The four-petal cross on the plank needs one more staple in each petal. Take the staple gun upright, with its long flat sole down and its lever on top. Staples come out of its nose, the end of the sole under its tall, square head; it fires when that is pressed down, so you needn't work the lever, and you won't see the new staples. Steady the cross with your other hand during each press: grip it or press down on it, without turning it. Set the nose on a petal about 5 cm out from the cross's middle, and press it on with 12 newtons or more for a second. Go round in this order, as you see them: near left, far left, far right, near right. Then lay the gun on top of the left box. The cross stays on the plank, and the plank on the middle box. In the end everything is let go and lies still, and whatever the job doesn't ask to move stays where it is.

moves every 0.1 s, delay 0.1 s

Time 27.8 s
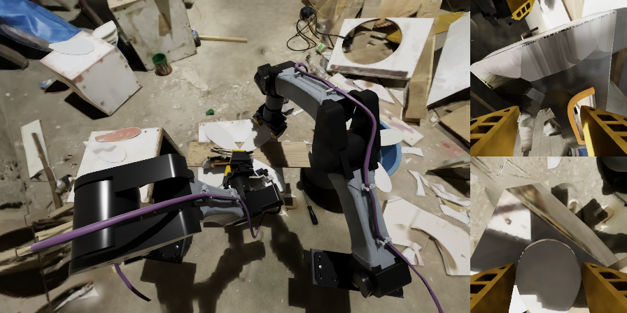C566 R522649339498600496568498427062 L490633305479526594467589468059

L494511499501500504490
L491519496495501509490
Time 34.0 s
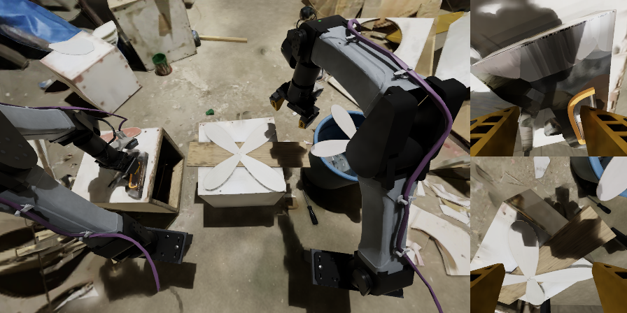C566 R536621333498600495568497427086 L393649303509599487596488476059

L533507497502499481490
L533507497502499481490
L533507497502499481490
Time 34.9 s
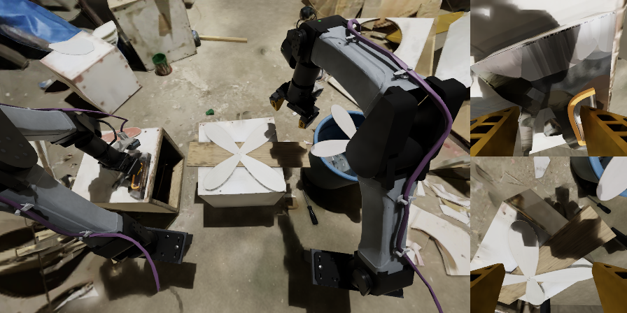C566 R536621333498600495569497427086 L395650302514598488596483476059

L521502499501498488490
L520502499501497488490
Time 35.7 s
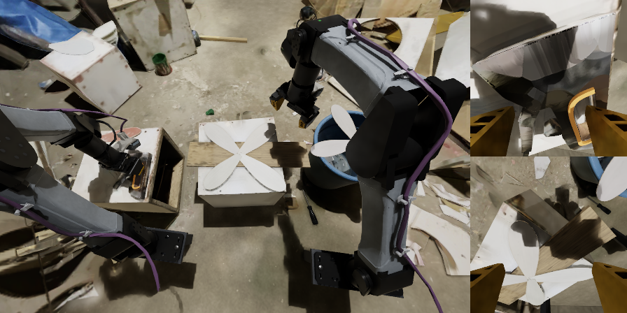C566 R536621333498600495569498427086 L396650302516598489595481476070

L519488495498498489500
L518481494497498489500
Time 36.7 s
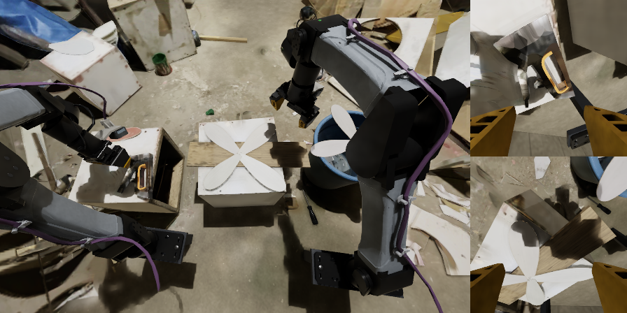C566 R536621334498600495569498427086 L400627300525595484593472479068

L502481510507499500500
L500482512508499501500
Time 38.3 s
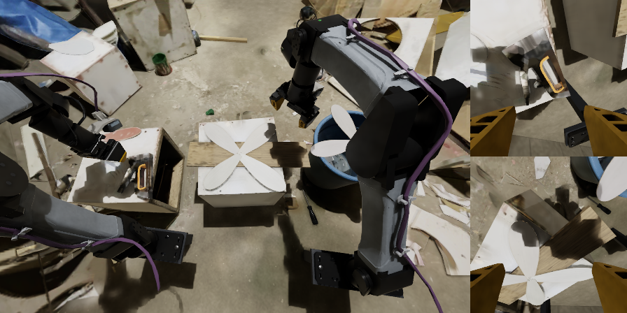C566 R536621334498600495569498427086 L400621302526596490594473478068

hold
hold
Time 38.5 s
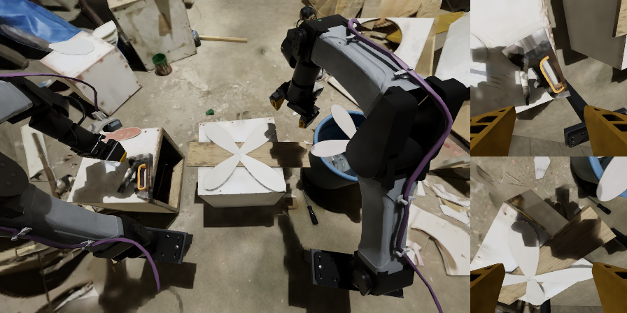C566 R536621334498600495569498427086 L400621302526596490594473478068

hold
hold
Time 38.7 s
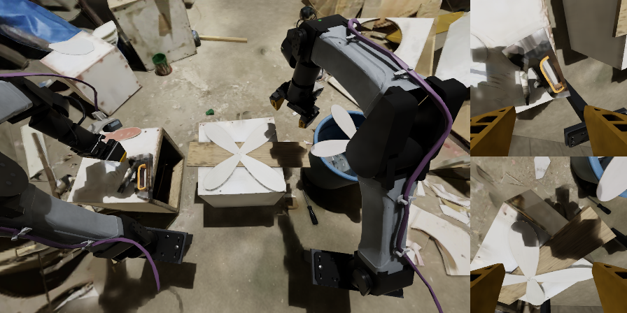C566 R536621334498600495569498427086 L400621302526596490594473478068

done
